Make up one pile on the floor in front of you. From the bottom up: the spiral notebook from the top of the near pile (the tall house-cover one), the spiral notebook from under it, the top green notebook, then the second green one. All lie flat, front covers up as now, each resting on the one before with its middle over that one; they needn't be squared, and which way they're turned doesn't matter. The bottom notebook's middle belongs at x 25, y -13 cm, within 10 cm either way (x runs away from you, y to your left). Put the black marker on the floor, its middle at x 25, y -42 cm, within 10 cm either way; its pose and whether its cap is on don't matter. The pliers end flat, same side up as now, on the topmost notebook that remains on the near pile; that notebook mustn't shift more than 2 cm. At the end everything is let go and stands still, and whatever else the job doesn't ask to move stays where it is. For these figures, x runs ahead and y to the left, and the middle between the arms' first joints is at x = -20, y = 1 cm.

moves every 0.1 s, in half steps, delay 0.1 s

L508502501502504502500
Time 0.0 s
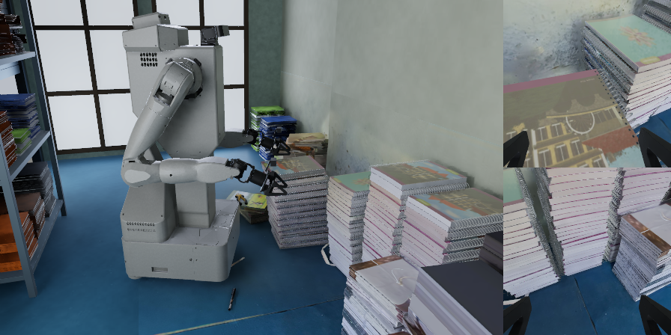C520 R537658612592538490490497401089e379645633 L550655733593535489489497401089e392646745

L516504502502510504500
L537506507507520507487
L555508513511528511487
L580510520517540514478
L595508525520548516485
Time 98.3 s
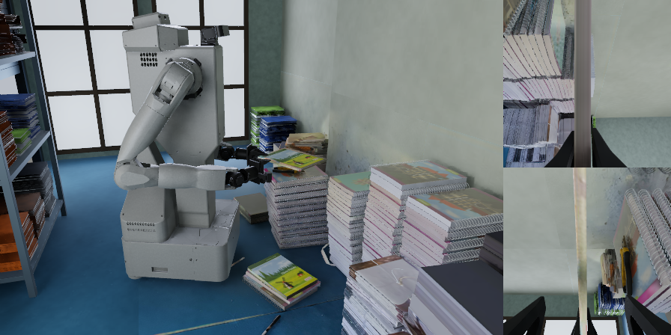C520 R522654673573500568500600499065e376643618 L519654710594498467498400500012e363627741

R550492539
R546492538
R542498536
R538502539
R531502529
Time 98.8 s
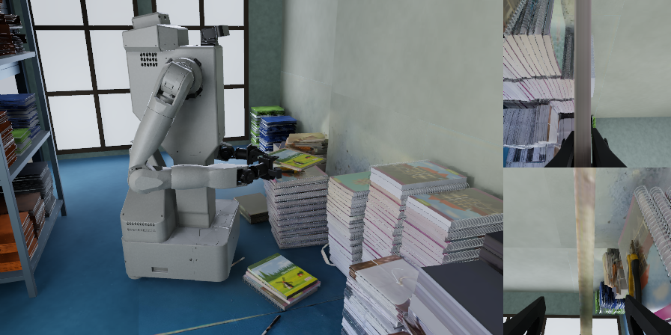C520 R532653682571500570501600500065e387648623 L519654710594498467498400500012e363627741

R526498522
R515500509498500500460
R506504501498500500460
R500502500498500500460
R500504500498500500470
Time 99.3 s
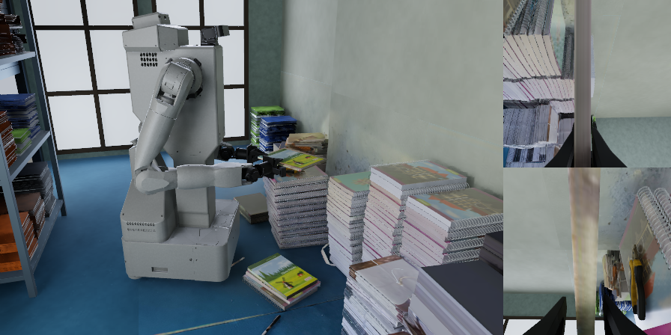C520 R537653685571500570501600500022e391650626 L519654710594498467498400500012e363627741

R500502500500500500485
R500502500500500500487
R498502500498500500487
R500502502498500500487
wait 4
L500502498500500500540
L500504498500500500540
L500510500500500502540e505504534
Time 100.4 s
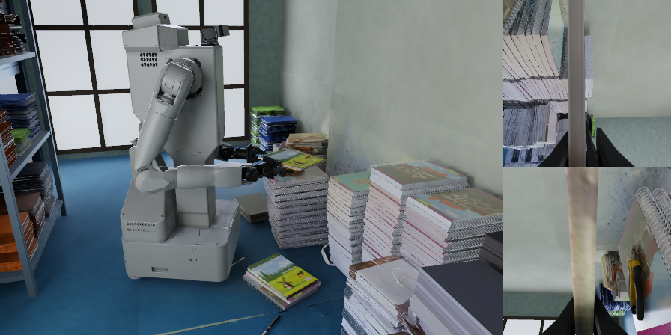C520 R537654685571501570500600498013e391650626 L519653710594496467496400501030e364628741

R498490500 L500516500500500504534e508504541
R498484502506498497490 L498522500502502504520
R498482502506498497490 L496530502505502506509
R504480500506500495490 L486536521503500508500
R504482500506502495490 L476538540503500510500e486482542
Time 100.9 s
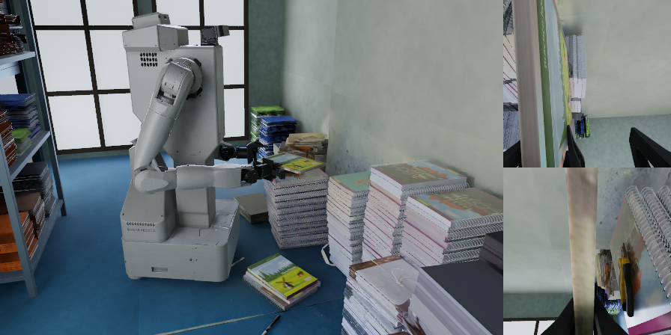C520 R536657685571504570498600496013e391650626 L520650709594492468492400503073e364628747

R504488500 L463542558505500512500e475470551
R502492500 L456544560507502511500
R499496490 L464538546505502512500
R496502478 L472536527503502512500
R489512453 L483532510503502510500
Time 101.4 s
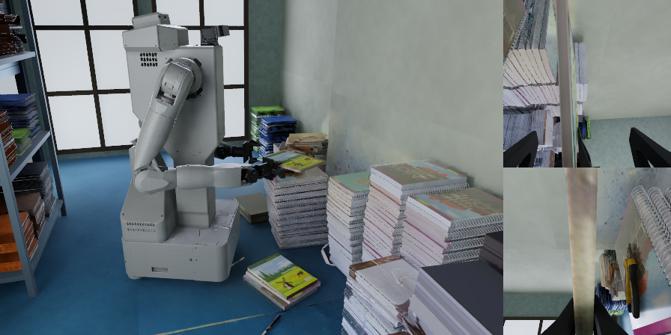C520 R536655685571501570500600499013e390650625 L514652721595493468493400502073e360623754

R483524427 L490532505503502510500
R477534402 L494532505503502510500
R471544386498502504490 L494532505503502510500
R468546378 L492532503503502510500
R466548379498502504490 L492530503505500510500
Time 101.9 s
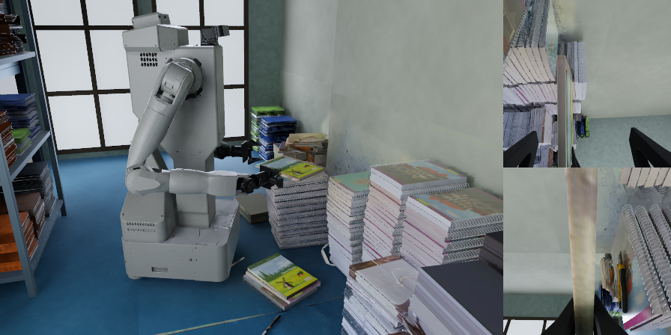C520 R532659664572499569501600500013e386647614 L513652722594492468493400503073e359622755

R467548383e475466410 L494524503503500508500
R469550384498502502490e481464405 L496516502
R472564396 L498508500
R477580404494502505490 Le501498514
R485602429493504509490 Le503500514
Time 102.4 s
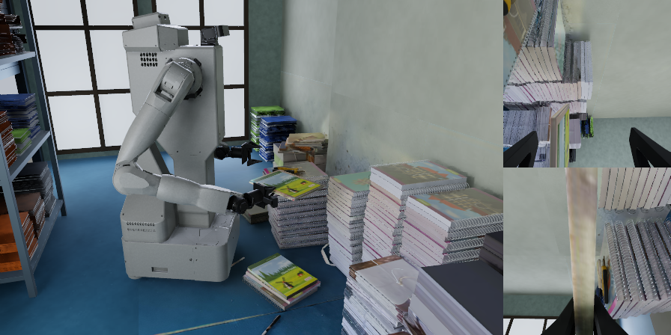C520 R526670636573499568501600500013e382640597 L512655722595496468496400501073e359622755

R486612455495502507490e521496468
R492630479493502507490e534508481
R498638484491502509490
R506640479489504509490
R510632483493506507490
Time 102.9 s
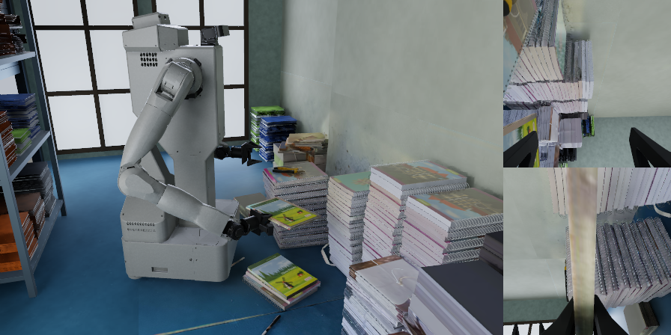C520 R522701629574508567494600495013e388642593 L512655722594496467496400501073e360621757

R509630491491504509490
R506634495489504513490
R505632493487506513490
R505628489487508513490e564530544 Le503500514
R507618491489506511490e570526544 Le504500516
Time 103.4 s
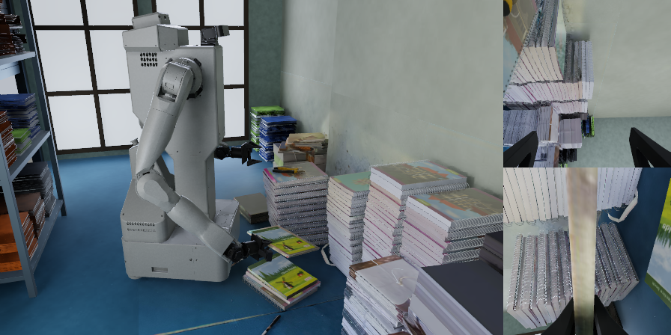C520 R522734628575521563484598487013e403648599 L512655722595496468497400501073e360621757

R506608495493504509490
R508592495
R508580495
R509562491
R509548491
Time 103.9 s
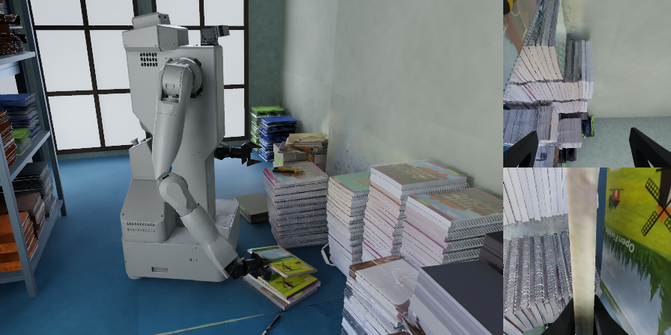C520 R522758628575527560479596484013e421653608 L512655722594497467497400501073e360621759

R505532493
R502524496
R496514496496500504514 Le504500518
R491508495495500507513 Le504500518
R487506491495500507531
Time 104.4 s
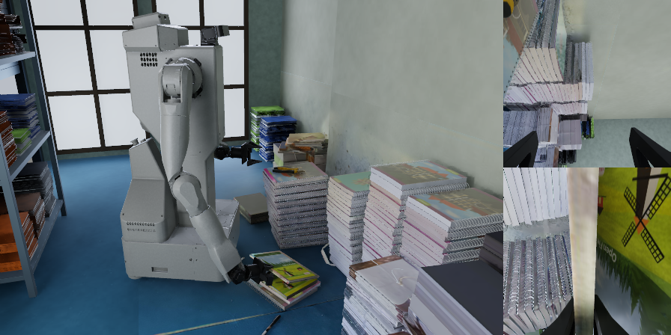C520 R525762628576526560479596484019e432654611 L512656722595497468497400501073e360621760

R477520490491498511522
R475522490491498513531
R475520490491498513521
R473520487489498513531
R472520485489498513522
